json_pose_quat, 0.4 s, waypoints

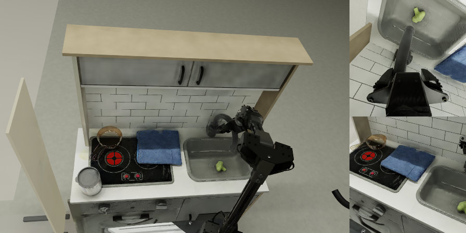R 358 -115 148, 44 5 -90, -42 89 -15, 55. Camera -198 252 887, 61 -20 -76, -12 -98 15
{"arm": {"position": [0.358, -0.115, 0.148], "rotation": [0.223, -0.230, 0.947, -0.027], "gripper": 0.055}}

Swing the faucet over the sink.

{"arm": {"position": [0.358, -0.090, 0.151], "rotation": [0.215, -0.164, 0.963, -0.004], "gripper": 0.056}}
